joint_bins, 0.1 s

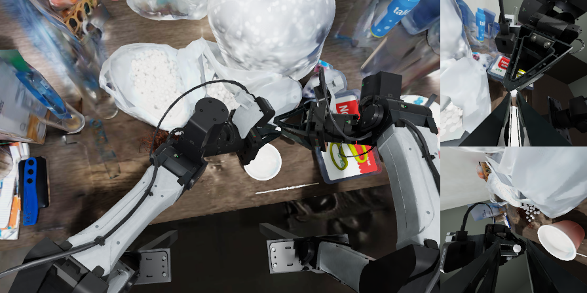R joints -15 89 64 -64 -64 10, 296 -156 187, 25 86 -44, -27 -38 -89, 42. L joints -39 95 55 13 38 -8, 285 -136 177, 15 -92 -35, -87 -30 40, 10. Camera 148 -8 762, 19 -2 -98, -7 -100 1

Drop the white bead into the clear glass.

128 128 129 128 128 128 109 128 128 128 128 128 128 21
